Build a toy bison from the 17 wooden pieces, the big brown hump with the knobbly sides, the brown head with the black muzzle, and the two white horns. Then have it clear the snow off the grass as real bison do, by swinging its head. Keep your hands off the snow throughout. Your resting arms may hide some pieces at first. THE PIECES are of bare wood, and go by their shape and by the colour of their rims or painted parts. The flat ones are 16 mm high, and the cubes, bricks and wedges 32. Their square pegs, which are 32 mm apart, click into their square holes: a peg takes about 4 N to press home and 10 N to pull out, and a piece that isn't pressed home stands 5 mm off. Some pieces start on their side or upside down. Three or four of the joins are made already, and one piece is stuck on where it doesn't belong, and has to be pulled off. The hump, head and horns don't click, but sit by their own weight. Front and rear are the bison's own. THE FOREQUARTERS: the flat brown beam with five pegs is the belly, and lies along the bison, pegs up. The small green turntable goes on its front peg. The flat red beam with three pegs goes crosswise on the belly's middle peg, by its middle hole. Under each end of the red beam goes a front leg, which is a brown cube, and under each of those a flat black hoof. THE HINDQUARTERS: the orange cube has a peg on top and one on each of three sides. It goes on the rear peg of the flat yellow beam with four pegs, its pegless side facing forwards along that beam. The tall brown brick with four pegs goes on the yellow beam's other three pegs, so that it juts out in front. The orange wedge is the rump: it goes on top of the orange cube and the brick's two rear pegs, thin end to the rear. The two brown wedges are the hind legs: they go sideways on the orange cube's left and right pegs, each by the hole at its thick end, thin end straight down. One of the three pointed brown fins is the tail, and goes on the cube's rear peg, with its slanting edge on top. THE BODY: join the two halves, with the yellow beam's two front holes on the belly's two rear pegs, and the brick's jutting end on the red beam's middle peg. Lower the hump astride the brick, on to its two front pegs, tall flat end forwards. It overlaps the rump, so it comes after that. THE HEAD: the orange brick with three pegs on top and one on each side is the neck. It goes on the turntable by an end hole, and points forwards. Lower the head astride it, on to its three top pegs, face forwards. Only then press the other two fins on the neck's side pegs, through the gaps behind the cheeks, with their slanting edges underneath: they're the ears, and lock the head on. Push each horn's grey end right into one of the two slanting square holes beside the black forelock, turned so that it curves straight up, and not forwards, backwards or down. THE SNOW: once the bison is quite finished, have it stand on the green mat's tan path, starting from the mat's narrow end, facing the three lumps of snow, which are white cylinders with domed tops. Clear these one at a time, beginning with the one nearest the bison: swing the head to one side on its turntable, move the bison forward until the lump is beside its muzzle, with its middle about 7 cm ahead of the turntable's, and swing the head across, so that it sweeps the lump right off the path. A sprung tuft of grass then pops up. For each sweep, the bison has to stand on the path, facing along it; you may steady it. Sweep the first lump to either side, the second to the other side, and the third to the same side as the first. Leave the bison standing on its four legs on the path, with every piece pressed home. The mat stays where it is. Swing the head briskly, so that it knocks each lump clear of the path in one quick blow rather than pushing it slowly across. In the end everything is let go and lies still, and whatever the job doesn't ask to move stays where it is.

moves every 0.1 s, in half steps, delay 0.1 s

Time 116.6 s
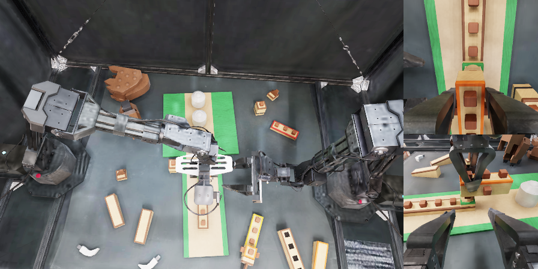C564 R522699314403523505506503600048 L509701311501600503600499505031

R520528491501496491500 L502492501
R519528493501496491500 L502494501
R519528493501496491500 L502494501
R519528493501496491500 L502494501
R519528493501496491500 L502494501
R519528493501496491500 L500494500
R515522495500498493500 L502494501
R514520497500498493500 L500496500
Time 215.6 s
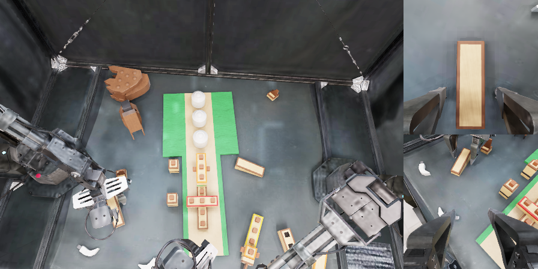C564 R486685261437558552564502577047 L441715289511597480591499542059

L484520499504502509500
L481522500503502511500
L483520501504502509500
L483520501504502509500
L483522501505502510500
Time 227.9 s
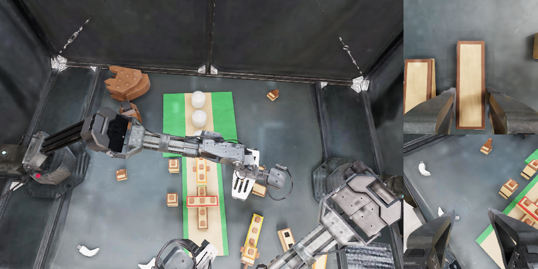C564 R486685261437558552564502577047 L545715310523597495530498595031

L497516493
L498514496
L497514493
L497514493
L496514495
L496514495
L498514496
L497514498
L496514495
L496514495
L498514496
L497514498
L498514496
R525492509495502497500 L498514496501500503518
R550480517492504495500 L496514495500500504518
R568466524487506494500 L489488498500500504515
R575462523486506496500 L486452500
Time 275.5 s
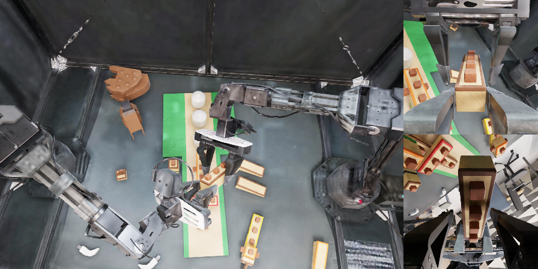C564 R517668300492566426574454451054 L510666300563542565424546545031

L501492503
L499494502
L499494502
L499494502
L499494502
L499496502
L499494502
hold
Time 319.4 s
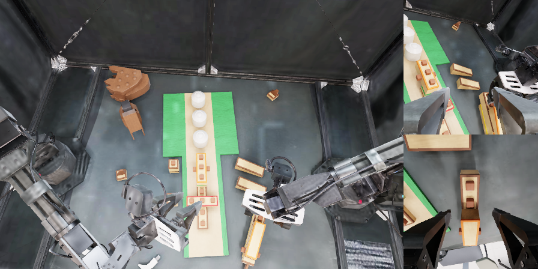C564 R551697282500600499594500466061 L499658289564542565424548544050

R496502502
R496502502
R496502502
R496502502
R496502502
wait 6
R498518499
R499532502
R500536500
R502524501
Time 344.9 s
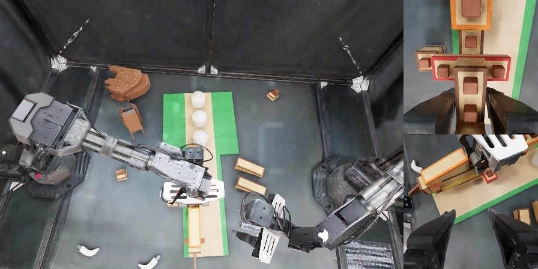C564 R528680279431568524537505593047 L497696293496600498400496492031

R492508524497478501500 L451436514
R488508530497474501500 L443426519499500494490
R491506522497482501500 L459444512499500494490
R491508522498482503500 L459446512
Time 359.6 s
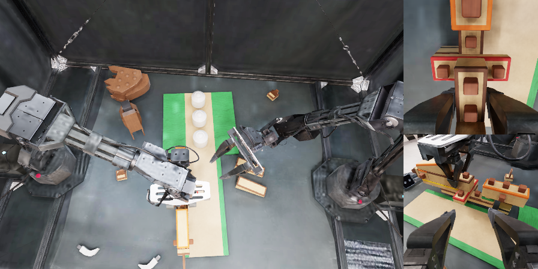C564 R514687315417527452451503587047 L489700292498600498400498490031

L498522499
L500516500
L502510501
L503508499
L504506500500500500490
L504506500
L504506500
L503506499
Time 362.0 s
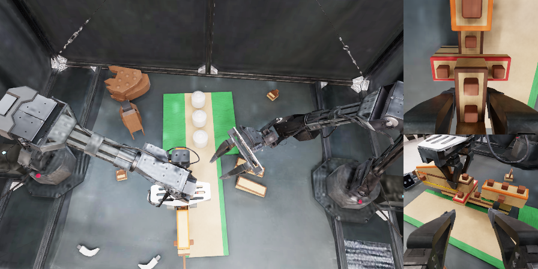C564 R514687315417527452451502587047 L490701292498600498400497490031

L496518502
L496518502
L497512501
L501506503500498500490
L501502503
L502500501
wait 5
L502482501
L502460501
L500444500
L502432501
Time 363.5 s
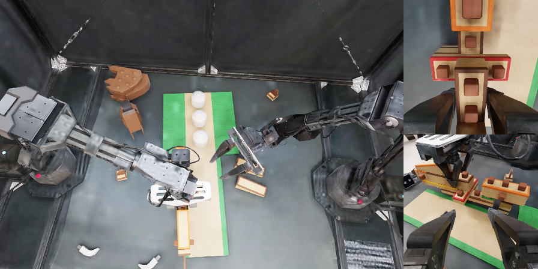C564 R514687315417527452451502587047 L490699292497600498401497490031

L503444499
L504458498
L504472498
L504474500
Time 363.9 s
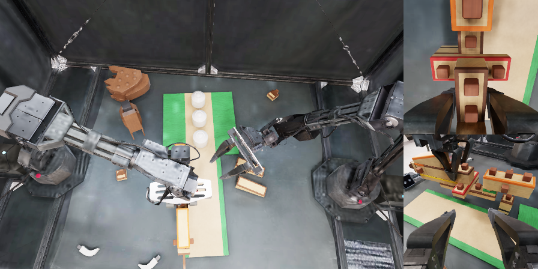C564 R514687315417527452451502587047 L490694292496600499401495490031

L504474498
L504474498
L504474500
L503476499
L504476498
L504476498
L503476499
L503476499
L504476498
R492506502500516500500 L485468517497502493490
R485512502500532500500 L466458535497502493490
R483516494498538499500 L449454548496502495490
R485514490498538499500 L446456556
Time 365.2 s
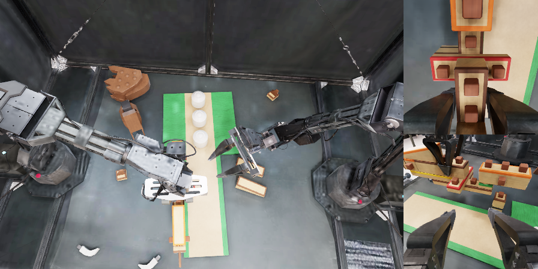C564 R513688317412526460459502591047 L487692293497600498400497491031

R483514494498536499500 L443460557
R483514497498536499500 L443464554498502496490
R486516496497534498500 L443468554
R487522494495534497500 L442472556
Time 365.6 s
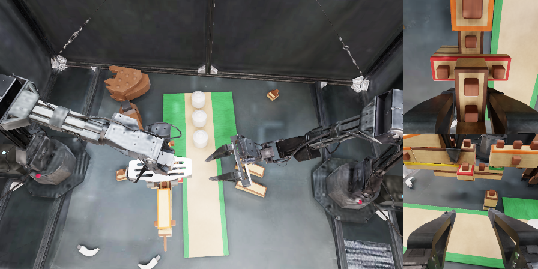C564 R509690316405526484483501599047 L477685303499600496400498491031

R486528496495534497500 L454494559498500496490
R486528496497534498500 L465514556495502497490
R486526496497532498500 L488534546
R484518495498528499500 L501542532
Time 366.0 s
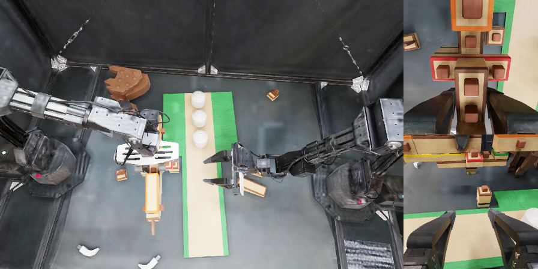C564 R507694316404527504504502600047 L470685313500600495400500492031

R484512495497522501500 L507540519
R482510496499526502500 L504530509
R479512496499532502500 L497518508
R482508491499522502500 L495510504
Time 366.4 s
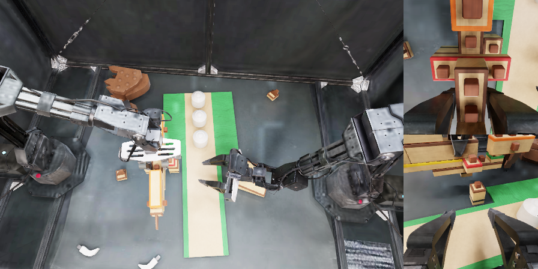C564 R505697317406528521522501598047 L472690315502600494400502492031

R485506490498520503500 L495508504
R484506495499522502500 L495508504
R483506494499524502500 L495508504
R487504490499514502500 L495508504
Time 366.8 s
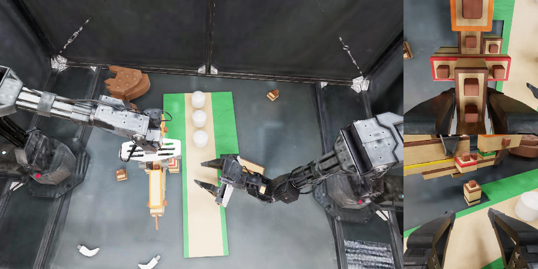C564 R503699317410528535537502593047 L472690315502600494400502492031

R487504490499516502500 L495508504
R485504493499520502500 L493506503
R485506490499524502500 L496504502
R487502490501516503500
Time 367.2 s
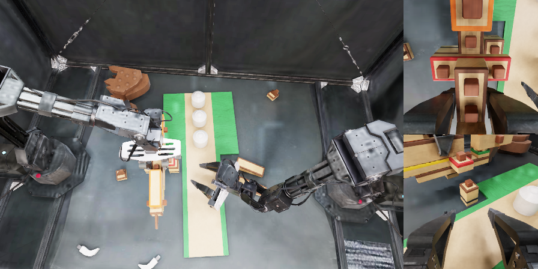C564 R501701317416528546548502587047 L472691316501600494400501492031

R492498490501506503500
R494496491
R494496491
R494494491
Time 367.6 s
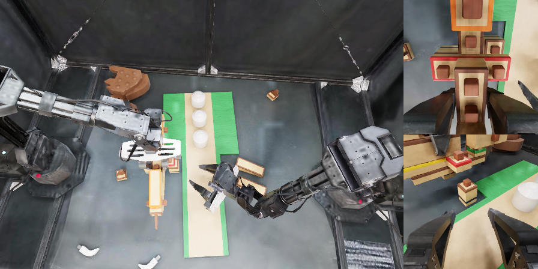C564 R501702317418528551553502584047 L471691316501600494400501492031

R494494491
R495494490
R495494490
R495494490
R494494491
R495494490
R495494490
R496494491
R496494491
R495494492
R495494492
R495494492
R495494492
R495494492
R495496492
R498496496
hold
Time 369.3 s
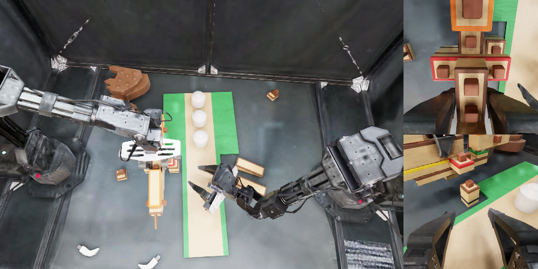C564 R500701316418527550553502585047 L471691316501600494400500492031

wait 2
L502508504
L503516507
L504518509
L503510507
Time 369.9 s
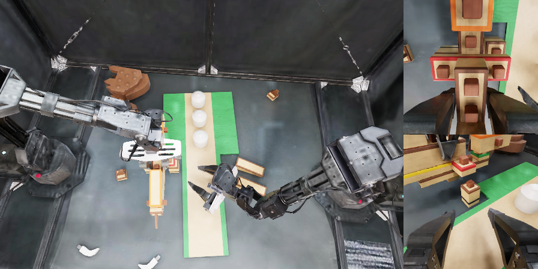C564 R500701315418527550552502585047 L471692317500600494400500492031

L503510507
L504512505
L503514507
L503512507
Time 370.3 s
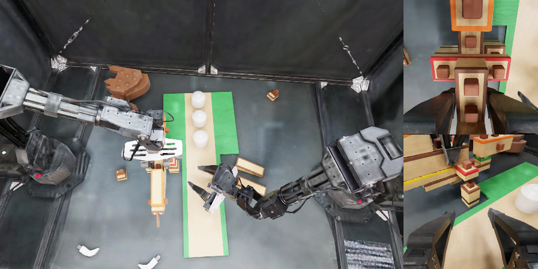C564 R500701315418527550552502585047 L472694318500600494400500492031

L502508504
L501504503
hold
hold
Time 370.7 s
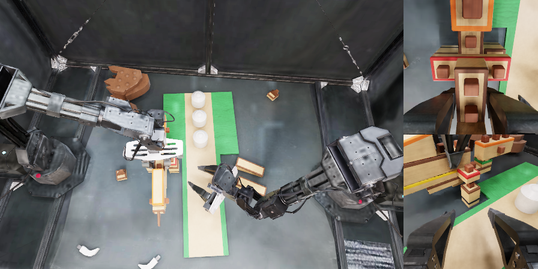C564 R500701315418527550552502585047 L472696318500600494400500492031

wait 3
L502502501
L503506502
L504510505
L504512505
L502508504
L502504501
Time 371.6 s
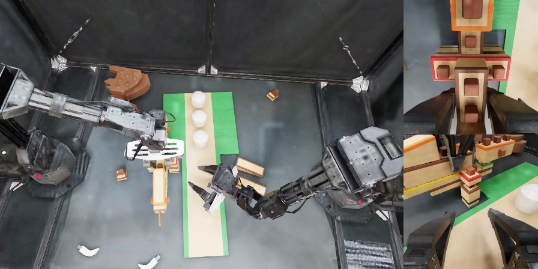C564 R500701315418527550552502585047 L473697319501600494400500492031

L501506498
L502512501
L500514500
L498512499
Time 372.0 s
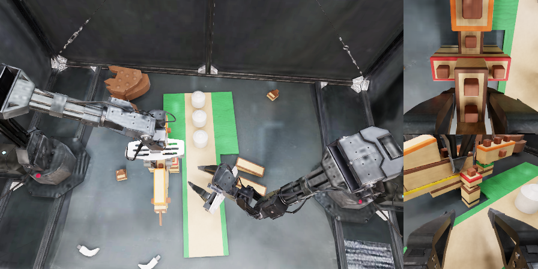C564 R500701315418527550552502585047 L473698319501600494400501492031

L500510500
L500510500
L500510500
L498512499
L500510500
L500510500
L498510499
L500510500
L498510499
L498510499
L500510500
L500510500
L498510499
L498510499
L498492499
L499474502
L493452489
L490432478
L499454483500498493490
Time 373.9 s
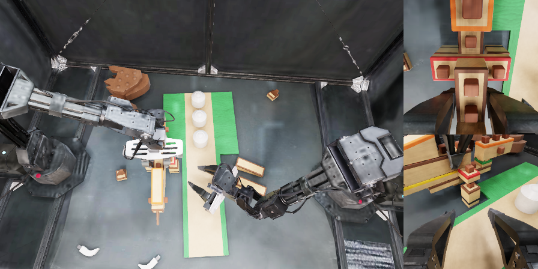C564 R500701315418527550552502585047 L471697319498600494400497492031

L508482486500500493490
L512500496499500494490
L509502496
L506508499
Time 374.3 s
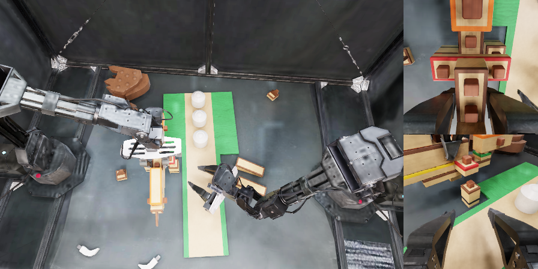C564 R500701315418527550552502585047 L471692318500600494400500492031

L504514500
L504516500
L505516503
L505516503
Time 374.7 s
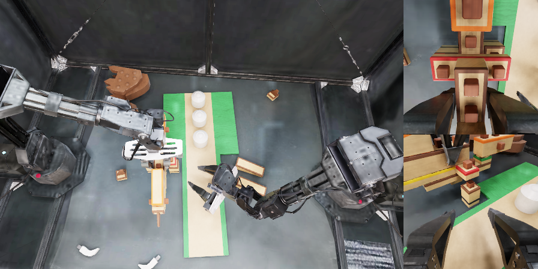C564 R500701315418527550552502585047 L472694318501600493400500492031

L503512502
L502506501
hold
hold
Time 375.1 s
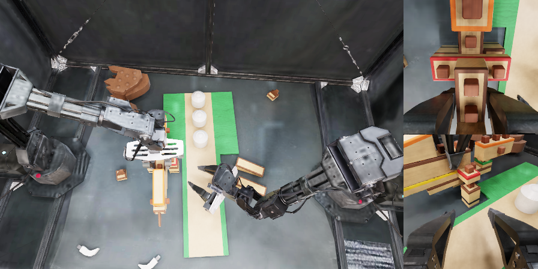C564 R500701315418527550552502585047 L473696318501600493400500492031

hold
L503506502
L508508503
L508506503
L503502502
L506498499
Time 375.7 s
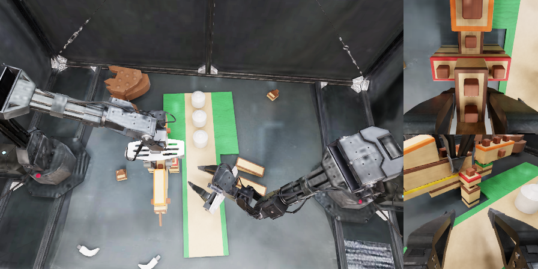C564 R500701315418527550552502585047 L473698319500600493400500492031

L503504499
L503510499
L503510499
L500506500
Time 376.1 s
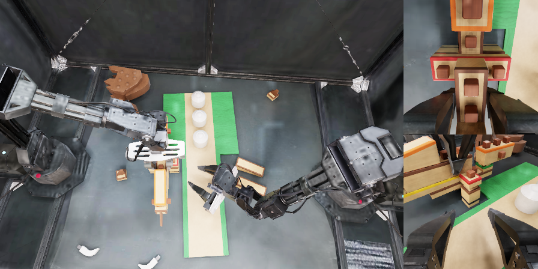C564 R500701315418527550552502585047 L473698319501600493400500492031

hold
hold
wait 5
L497506501
L496514500500500504490
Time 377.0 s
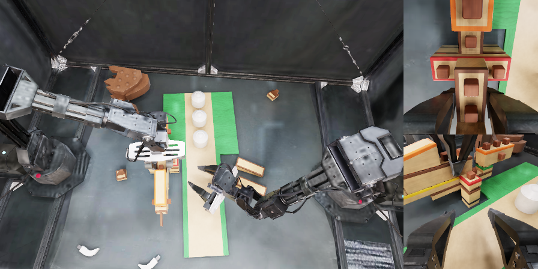C564 R500701315418527550552502585047 L473699319501600493400500492031

L494518499
L492522497499500506490
L494518499
L494514499
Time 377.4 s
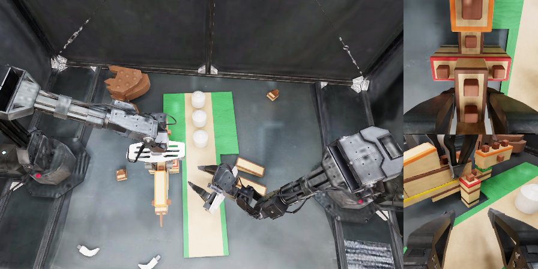C564 R500701315418527550552502585047 L473700318500600493400499492031

L496514500
L496512500
L496512500
L500508500502500501490
L503502502501500498490
L505502503
L503502502
L505502503
L505502503
L505502503
L505502503
L505502503
L506500501
L503502502
L503502502
L503502502
L503502502
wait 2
L503502502
L503502502
L504500500
L503502502
L503480502
L503460502
L504442500
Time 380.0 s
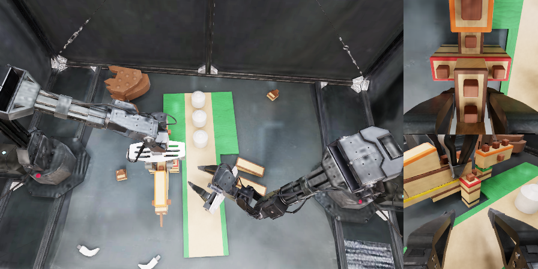C564 R500701315418527550552502585047 L473700319499600493400498492031

L506430499
L507442497500500493490
L505462496500500493490
L505474496500500493490
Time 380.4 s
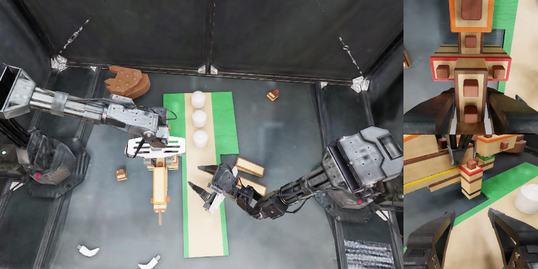C564 R500701315418527550552502585047 L473694319498600493400497492031

L505476496499498494490
L505476496499498494490
L506476494500500493490
L505478496500500493490
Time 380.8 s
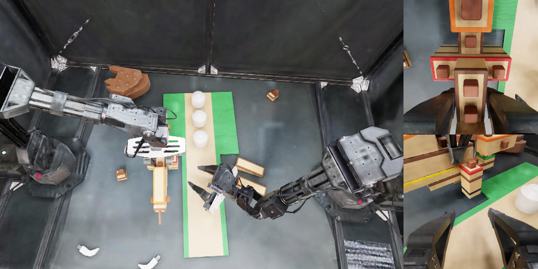C564 R500701315418527550552502585047 L473693319498600493400497492031

L505478496500500493490
L503478495
L503478495
L503478495
L503480495
L503480495
L503480495
L503478495
L503480495
L503480495
L503478495
L503480495
L503480495
L503480495
L503480495
R506498499490496496500 L490454496
R513498499484492492500 L475426499
R518498497479488489500 L467408500
R514500504484492492500 L479428499
R517500503484492492500 L474432500
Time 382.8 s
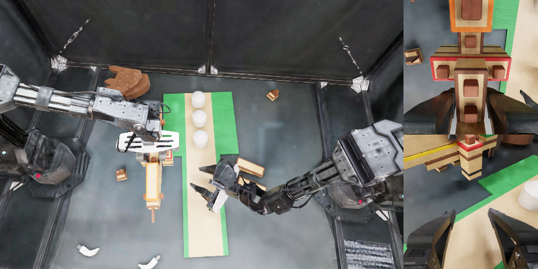C564 R501700314416533544548507587047 L470686320498600494400498492031

R521498501480490490500 L464426501
R525498501478488486500 L456414503
R520500503485492490500 L471434501
R522500502485492490500 L467438500
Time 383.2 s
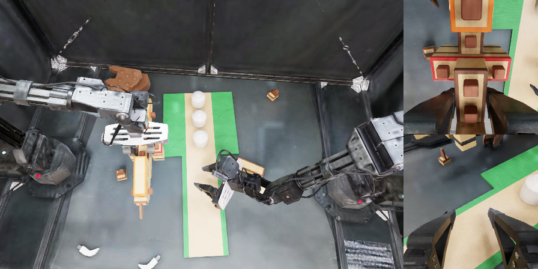C564 R504699314416543533543515589047 L463675320498600494400498492031

R529500499481490488500 L458432500
R532496501476490485500 L447422502
R524498503484494488500 L462442500
R527500503485494486506 L458446500
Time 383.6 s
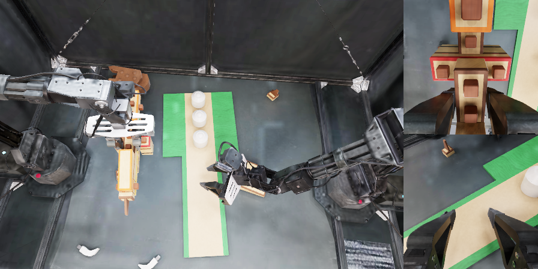C564 R508698314417552523539523589047 L456666321499600494400498492031

R534500498483490485506 L448444500
R540496499480490483500 L438436501
R529500502487494487500 L456454499
R539498501484490481500 L453460499
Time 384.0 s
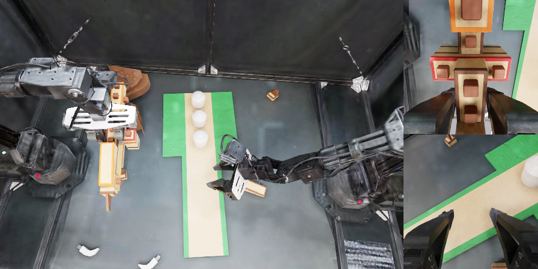C564 R513696313421559513536529589053 L447658322499600494400499492031

R556494497479486473500 L442458502
R566492501482486465500 L427470499
R567494499484486462500 L422488501
R560494498489486458500 L436526497
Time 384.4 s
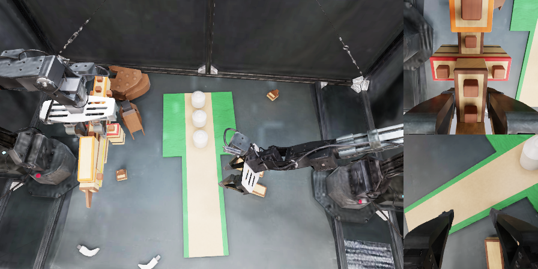C564 R521694313429570501534533588053 L439652322501600494400501492031

R550490498492488457500 L452552498
R539494501497488456500 L473570497
R531496503500490458500 L486570496
R517498503502492471500 L492548497
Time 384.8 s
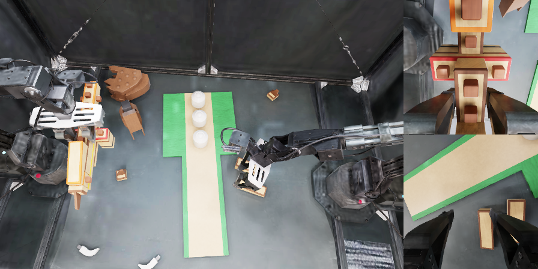C564 R532693312450586491535529589053 L430659322502600494400501491031

R514506504505494470500 L495524497
R515510502506494464500 L497508498
R513512501508492458500 L497504498
R511516497509490456500 L497504498
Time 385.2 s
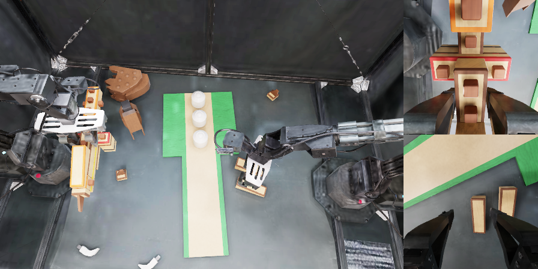C564 R536693313471595493536518591053 L429665322502600494400501491031

R506516499511492455500 L497504498
R502518497511492455500 L497502498
R499522497509494470500 L497502498
R497526498504498486500 L497502498
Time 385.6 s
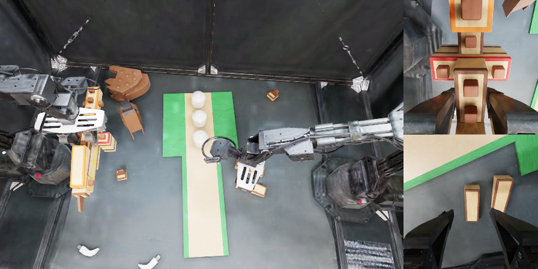C564 R538695313496600498534503594053 L429665322502600494400501491031

R494524499 L497502498
R492522497
R495522497 L497502498
R499526497 L497502498
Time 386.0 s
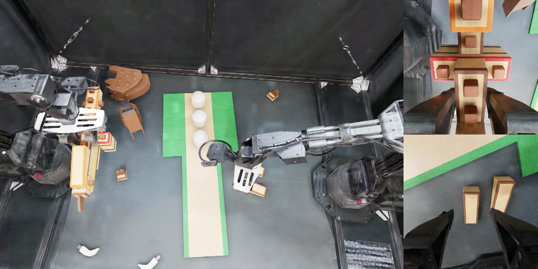C564 R537698313498600500533501594053 L429665322502600494400501491031

R502528497 L497502498
R504526498499500494500 L497502498
R504520498499500494500
R507516497499500494500
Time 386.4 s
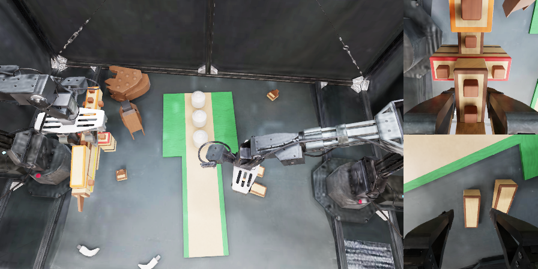C564 R537700313498600500533501594053 L429665322502600494400501491031

R507512497
R504512498
R504510498
R506512499
R504510498
R506512499
R504512498
R506512499
R504510498
R504510498
R504510498
R507530497
R506542499
R508548498
